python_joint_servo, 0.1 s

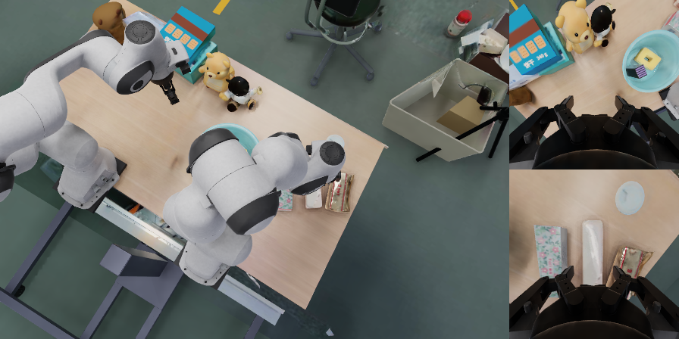R joints -3 3 -25 -160 3 163 -107, 332 -437 64, 0 -1 -100, 51 -86 1, 80. L joints 1 -40 -29 -158 -20 122 -23, 306 95 256, 3 1 -100, -54 -84 -2, 85. Camera -48 -416 1468, 21 12 -97, 51 -86 0
right.servo_j([-0.051, 0.052, -0.445, -2.788, 0.050, 2.840, -1.869])
right.gripper.move(0.080)
left.servo_j([0.026, -0.697, -0.500, -2.764, -0.349, 2.126, -0.405])
left.gripper.move(0.085)

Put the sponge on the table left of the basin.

left.servo_j([0.001, -0.658, -0.519, -2.749, -0.367, 2.168, -0.509])
